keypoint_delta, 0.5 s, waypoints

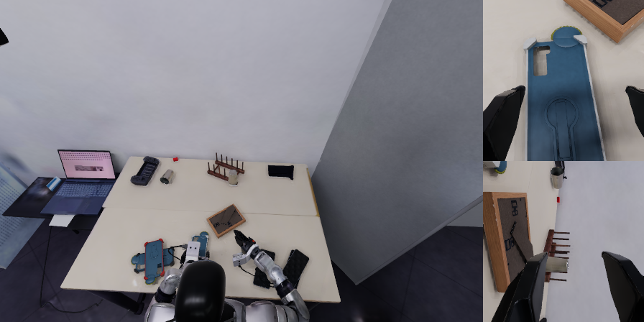R -3 888 418, -68 13 72, -9 -99 10, 45. L -174 966 378, 8 62 78, 99 2 -11, 82. Camera 1036, 2 71 70, 100 -2 0

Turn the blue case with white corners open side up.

R500500500501505500500496501 L514535490461528499455492483
